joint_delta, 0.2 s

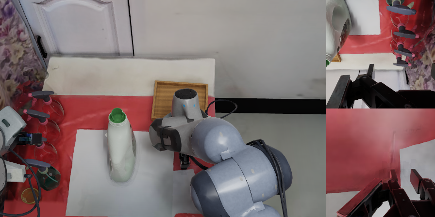R joints 35 22 -12 -125 12 131 -82, 444 -109 37, -27 -3 -96, -96 -9 27, 29. L joints 4 -62 7 -159 1 126 8, 352 362 395, 48 -2 -88, -1 100 -3, 87. Camera -141 -60 1420, 51 2 -86, 5 -100 0

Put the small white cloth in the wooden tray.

R501495504474507530498499 L500500500500500500500501
